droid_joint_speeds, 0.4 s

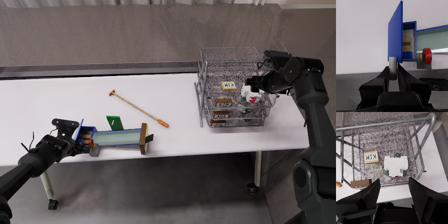R joints -10 100 -104 3 65 -2, 458 -359 262, 52 -6 -85, -12 -99 0, 59. L joints -4 89 -45 26 28 -16, 339 339 87, 41 21 -89, -7 -96 -26, 16. Camera 7 -2 773, 57 -4 -82, -4 -100 1

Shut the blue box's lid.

[0.00, 0.00, 0.00, 0.00, 0.00, 0.00, 0.40, -0.42, 0.19, 0.12, 0.96, 0.15, -1.18, 0.84]
